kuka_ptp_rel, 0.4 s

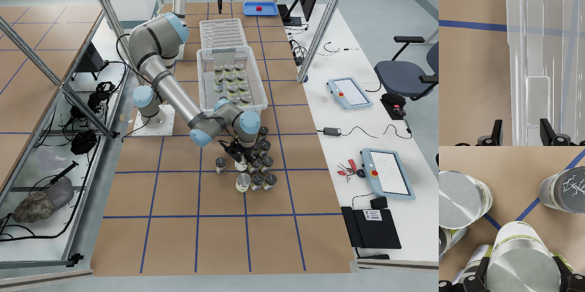R joints 45 -67 92 -116 -90 92, 532 -717 140, 0 0 -100, -69 73 0, 67. L joints -33 -113 -100 -58 90 51, 432 801 97, 0 -1 -100, 9 -100 1, 44. Camera 427 -1133 997, -1 50 -87, 100 -1 -2

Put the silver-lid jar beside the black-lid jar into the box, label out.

R: PTP_REL {A1 -0.03, A2 0.02, A3 0.09, A4 -0.10, A5 0.00, A6 -0.03}
R: GRIP(26.3)
L: GRIP(44.3)
